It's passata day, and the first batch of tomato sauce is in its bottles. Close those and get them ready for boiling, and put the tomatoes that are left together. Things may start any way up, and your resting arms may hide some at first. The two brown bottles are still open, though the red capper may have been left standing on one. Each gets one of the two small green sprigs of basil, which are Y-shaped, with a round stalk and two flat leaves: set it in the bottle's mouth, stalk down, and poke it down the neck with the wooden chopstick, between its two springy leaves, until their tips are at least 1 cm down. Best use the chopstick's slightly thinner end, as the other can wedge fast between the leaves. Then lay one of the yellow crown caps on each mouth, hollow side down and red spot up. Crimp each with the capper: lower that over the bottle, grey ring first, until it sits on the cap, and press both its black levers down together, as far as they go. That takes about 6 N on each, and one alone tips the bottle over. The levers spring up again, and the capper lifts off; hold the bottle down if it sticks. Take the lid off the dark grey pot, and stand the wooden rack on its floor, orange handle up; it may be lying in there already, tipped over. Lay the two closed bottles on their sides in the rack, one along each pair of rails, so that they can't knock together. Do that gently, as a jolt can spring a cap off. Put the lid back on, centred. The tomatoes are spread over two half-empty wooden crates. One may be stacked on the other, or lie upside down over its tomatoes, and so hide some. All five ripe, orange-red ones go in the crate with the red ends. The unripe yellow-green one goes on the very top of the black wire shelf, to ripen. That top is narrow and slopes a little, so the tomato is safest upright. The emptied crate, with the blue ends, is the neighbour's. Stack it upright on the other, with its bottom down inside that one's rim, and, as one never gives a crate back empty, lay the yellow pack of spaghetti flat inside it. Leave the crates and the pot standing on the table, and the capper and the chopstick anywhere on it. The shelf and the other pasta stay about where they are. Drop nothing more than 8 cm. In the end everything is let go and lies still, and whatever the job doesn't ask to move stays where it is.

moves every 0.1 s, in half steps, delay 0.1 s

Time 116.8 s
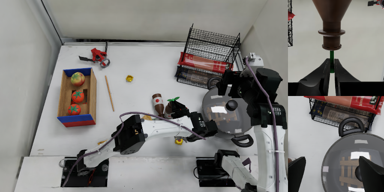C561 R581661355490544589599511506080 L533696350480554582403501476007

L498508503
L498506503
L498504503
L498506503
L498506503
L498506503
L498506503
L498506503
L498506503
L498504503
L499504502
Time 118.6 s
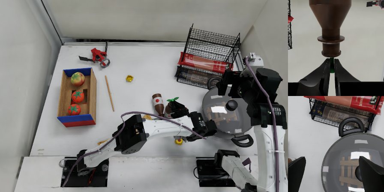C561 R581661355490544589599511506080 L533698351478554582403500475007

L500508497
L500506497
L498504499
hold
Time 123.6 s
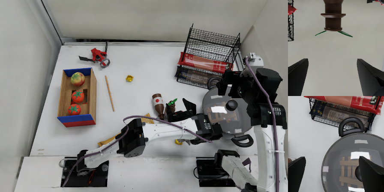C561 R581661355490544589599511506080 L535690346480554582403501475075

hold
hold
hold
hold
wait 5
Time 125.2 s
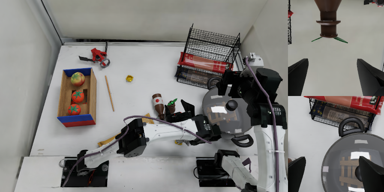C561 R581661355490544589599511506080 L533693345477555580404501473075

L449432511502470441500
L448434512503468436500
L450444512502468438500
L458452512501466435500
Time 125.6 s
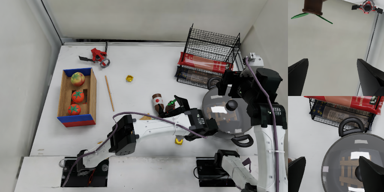C561 R581661355490544589599511506080 L525685345479559578410519461075

L463456511503466433500
L463456511504466432500
L463456511504466432500
R484510506494498501500 L466452510505466430500
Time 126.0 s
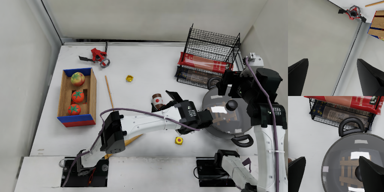C561 R581661355490544589599511506080 L517679345481564575423537449075

R468518511489496502500 L468452511505466430500
R443532521477496501500 L472458512504470435500
R433538526473498501500 L478464511504472439500
R434540527468502500500 L482468512503476443500
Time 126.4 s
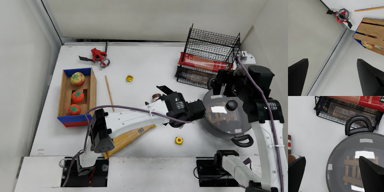C561 R574664358485549586599511511080 L509673346486567573441553439075

R440542524468504500500 L488468511505476445500
R442544520467506499500 L489470512505476447500
R439538518470506498500 L489466512506476446500
R457526509477506498500 L496474512505482455500
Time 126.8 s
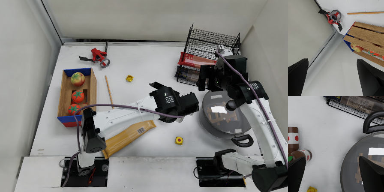C561 R562672364482563575598512513080 L504669346490569571457561434075

R457530509474506499500 L495472514505482455500
R454532510472506498500 L495470514506482453500
R437536517470502498500 L492468514506478450500
R451534507475502497500 L498470513507482456500
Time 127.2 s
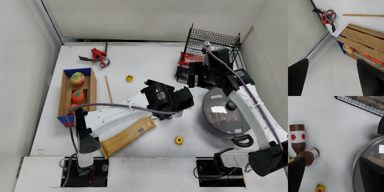C561 R553676368482572567598513512080 L500667346492571570469566431075

R454536502472502498500 L498468513508482454500
R453532504471502497500 L498468513507482451500
R438532512468500497500 L494464515507480449500
R451534504472500498500 L499466516508482454500
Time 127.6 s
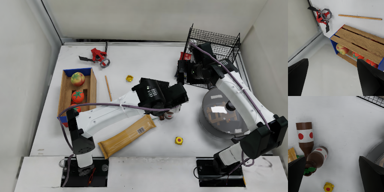C561 R544681373482580557598514513080 L496664346495571570482568429075

R452542496468500497500 L500464514508482454500
R449536493465498498500 L501466516507480451500
R431534505464496499500 L497464515507478449500
R422548499458494497500 L490456518508476442500
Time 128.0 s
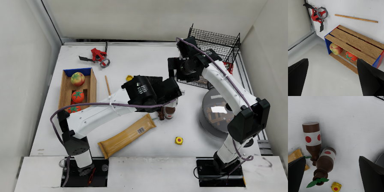C561 R535687378482586547598514512080 L493661346498571570496570429075

R427558483451494493500 L486452517509474438500
R446548472457496492500 L494458515509478445500
R458548449457496485500 L493456517508476442500
R468552424454496478500 L495454518508474440500
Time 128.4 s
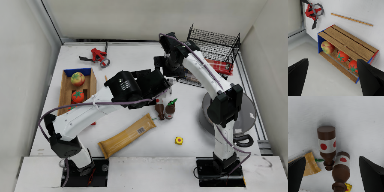C561 R522695382482593532598514514080 L486657346503571571516569430075

R471556412453494472500 L489450519508470432500
R476568402453494470500 L483442520510468429500
R496552419462496474500 L497450518511478442500
R509550435471500479500 L499450519511478442500
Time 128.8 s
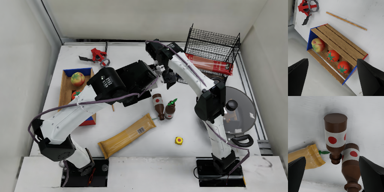C561 R514705374490598515598508518080 L480652346507570571539564434075

R514548456479502485500 L501450520510478441500
R514548466484504489500 L493446524511472435500
R512552472487504491500 L486438524514470432500
R508534479492502494500 L484436523519474428500
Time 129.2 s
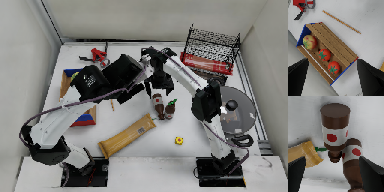C561 R515712370495600507598503518080 L474649346511568572557555439075

R505520482493502495500 L483438525522476427500
R504506483495502497500 L482442526524478427500
R505502482493502495500 L484436530530480426500
R508502479493502495500 L487434532532482427500
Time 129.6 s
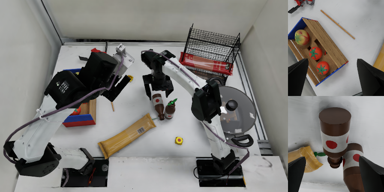C561 R514715370495600507598503518080 L465646345515563576577541451075

R509502477492502494500 L493430534534486431500
R509502477492502494500 L506430536531492441500
R512502476492502494500 L512432538531494449500
R510502475492502494500 L515434538529496455500
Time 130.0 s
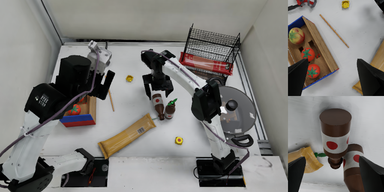C561 R514715370495600508598504518080 L458644345520554582589525463075

R510502475492502494500 L511438537529496459500
R512502476492502494500 L509436533529496462500
R512500476492502494500 L510434531530498465500
R512500476492502494500 L508434530530498467500
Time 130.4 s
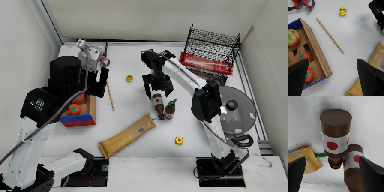C561 R514715370495600508598504517080 L456643346522549584593515467075

R512500476492502494500 L507434532530498467500
R511500474490502493500 L505436531529498469500
R510500475492502494500 L511438530527500475500
R512500476492502494500 L517438529527502480500
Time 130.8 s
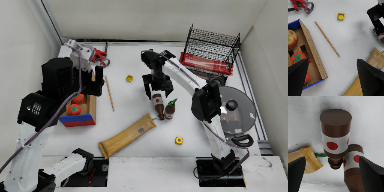C561 R514715370495600508598504517080 L454643346523545586595507471075

R512500476492502494500 L518440530526504484500
R512500476492500494500 L517444529525502486500
R510498478492500494500 L515444530526502487500
R510498478492500494500 L514444529526502487500
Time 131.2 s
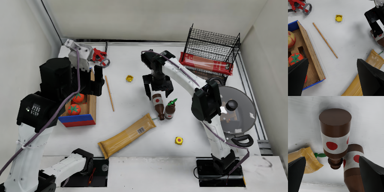C561 R514716370495600507598503517080 L454642346524544586595505470075

R510498478492500494500 L514444529526502487500
R510498478492500494500 L512442528526502487500
R510498478492500494500 L512442528526500487500
R508498481493500495500 L512442528525500488500
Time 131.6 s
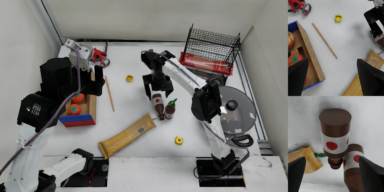C561 R514716370495600507599503517080 L455642347525544586595505470075

R506498485495500497500 L510444527525500488500
R504498488 L509444529525500488500
R503498492 L509444529525500488500
R503498492 L510444527525500488500
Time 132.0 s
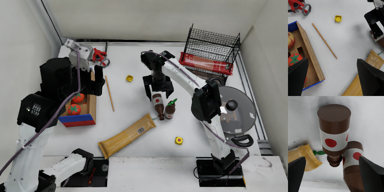C561 R515716368497600505598502517080 L455642347525544586595505470075

R502498494 L510444527525500488500
R502498494 L510444527525500488500
R502498494 L510444527525500488500
R502498494 L510444527525500488500
R502498494 L510446527525500488500
R503498495 L508450523522500489500
R502496497 L508458520519500491500
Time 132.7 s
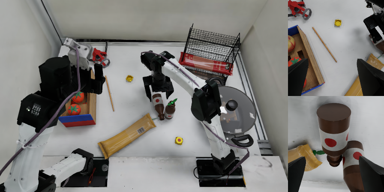C561 R515716368497600505599502517080 L455640348525540588595504470075

R501494498 L506464516515500493500
R500494500 L505468513515500493500
R500494500 L505468513513500495500
R500494500 L505468513513500495500
R500508500 L505468513513500495500
R500524500 L505470513513500495500
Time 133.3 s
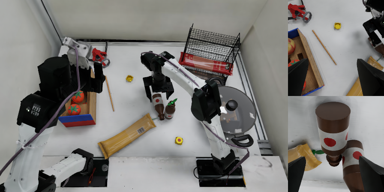C561 R515717367498600504599501517080 L456639348526539588595504470075

R499538502 L505468513513500495500
R494538508508500503500 L504472512512500494500
R490532515511500505500 L504474512511500495500
R486520520514500508500 L503476510511500495500
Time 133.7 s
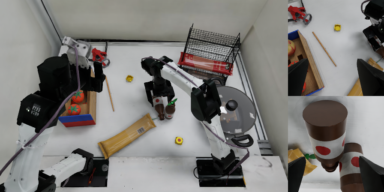C561 R518724364502600499599499517080 L456638349526537589595504471075

R487512522514500508500 L503476510511500495500
R488508524514500508500 L503478510510500497500
R488504524513500506500 L503478510510500497500
R491504520511500505500 L503478510508500496500
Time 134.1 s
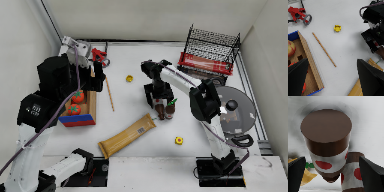C561 R517729364501600500599499517080 L456638349526537589595504471075

R492504519511500505500 L503478510508500496500
R493508517509500504500 L503478510508500496500
R494506515509500504500 L503478510508502496500
R493498517509500504500 L503478510510500497500
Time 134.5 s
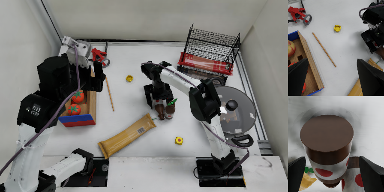C561 R517731365500600501599500517080 L456638349526537589595504471075

R493496517509500504500 L503478507510500497500
R493492517509500504500 L503480507510500497500
R494492515508500503500 L503482507507500497500
R494492515508500503500 L501482506507500497500
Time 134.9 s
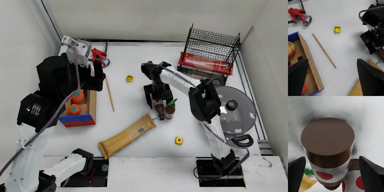C561 R517731365500600501599500517080 L456638349526536589596503471075

R495492514508500503500 L504484505507500497500
R495492514508500503500 L504484505507500497500
R495492514508500503500 L504484505507500497500
R495492514508500503500 L501482506507500497500
R495492514508500503500 L501484506507500497500
R495492514508500503500 L501484506507500497500
R498492510506500502500 L502486504506502499500
R499492509 L502486504
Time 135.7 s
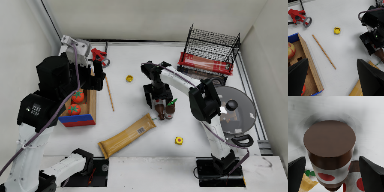C561 R516731366499600503599501517080 L456637350526535590596503471075

R500492507 L502488504
R501492506 L502488504
R501492506 L500488503
R501492506 L500488503
R501492506 L500488503
R501492506 L500488503
R501492506 L500488503
R501492506 L500488503
R501492506 L500488503
R499492504 L500488503
R499492504 L500488503
R499492504 L500488503
R499494504 L500490503
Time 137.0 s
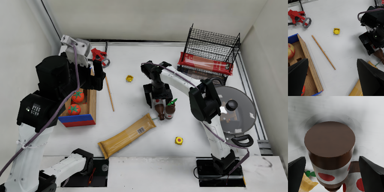C561 R516731366499600504599501517080 L456636350527534590595503470075

R499494504 L500494503
R499494504
R499494504
R499494504
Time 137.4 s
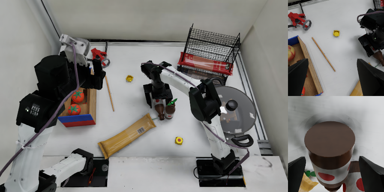C561 R516731366499600504599501517080 L456635350527533590595503470075

R500494503
R499494504
R500494503502500501460
R500496503502500501460
R500498503502500501460
R500498503500500500460
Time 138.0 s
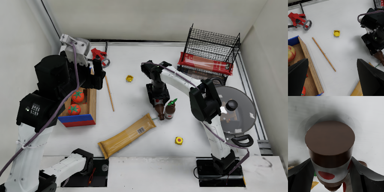C561 R516731366499600504599501517050 L456635350527533590595503470075

R500498503500500500460
R500498503500500500460
R500496503
R500494503
R500486503
R500480503
R500460503
R499440504
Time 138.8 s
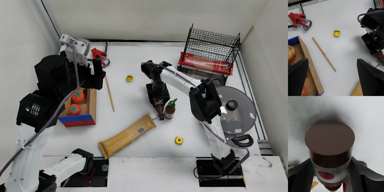C561 R516731367499600505599501517050 L456635350527533590595503470075

R500420503
R503408500
R507416493
R511428488
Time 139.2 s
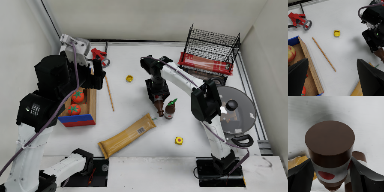C561 R515723368497600506599502517050 L456635350527533590595503470075

R512452486
R512468486
R509476491
R506480495
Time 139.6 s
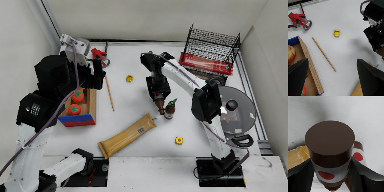C561 R515717368498600505599501517050 L456635350527533590595503470075

R504480498
R501480498
R501480498
R503480500
R503480500
R501480498
R501480498
R503480500
R501480498
R501480498
R503480500
R503480500
R503480500
R501480498
R501480498
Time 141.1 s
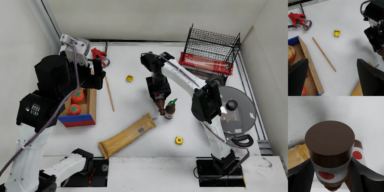C561 R516717367499600505599501517050 L456635350527533590595503470075

R500482500
R500484500
R500484500
R501486498
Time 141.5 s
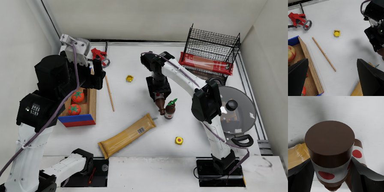C561 R516716367499600505599501517050 L456635350527533590595503470075

R503486500
R502488501
R500488500
R500488500
R500488500
R500490500
R504488505500506503490
R506486509500512503490
R507482515500524503490
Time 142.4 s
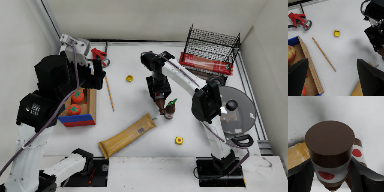C561 R516716367499600505599500517050 L456635350527533590595503470075

R506480516500534503490
R509480519500542503490
R512484521498548503490
R513488519496548502490
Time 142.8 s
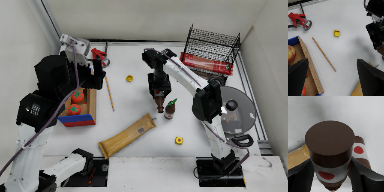C561 R516713370498600507600502504050 L456635350527533590595503470075

R511488520496550502490
R509490519494550501490
R507496517493550500490
R507500517493550500490
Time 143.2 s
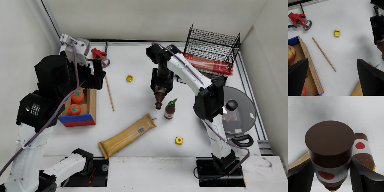C561 R517708374498600509598504482050 L456635350527533590595503470075

R509510519490550500490
R512518518488550499490
R511520520488552499490
R508520520488552499490
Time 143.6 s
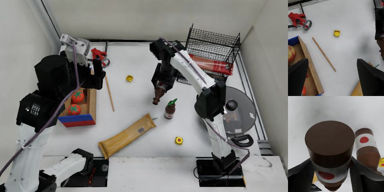C561 R519704377498599510592506461050 L456635350527533590595503470075

R506520519488550499490
R506530519488550499490
R508540520486550500490
R508564523486552500490
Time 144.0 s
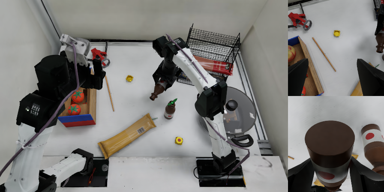C561 R520702380499599510581507442050 L456635350527533590595503470075

R508580523486550500490
R506582516487540501490
R500576517492534501490
R495562521495528504490
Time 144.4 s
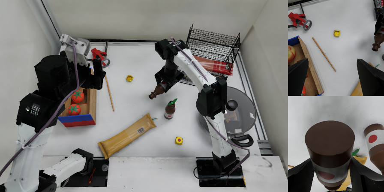C561 R523708382502600506569502427050 L456635350527533590595503470075

R494550523499526504490
R498546520498522503490
R501548516495520504490
R501538513495516504490
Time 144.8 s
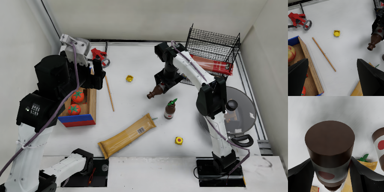C561 R523714384503600506560503420050 L456635350527533590595503470075

R503540510495516504490
R501542508495514504490
R503546507493516503490
R501536508495514504490
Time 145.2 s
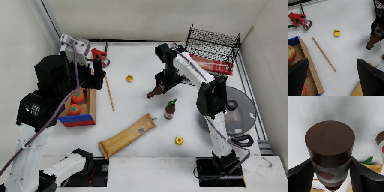C561 R524717385503600505555503417050 L456635350527533590595503470075

R500530507495510504490
R502526504495508504490
R502526501493506503490
R503526500493504503490
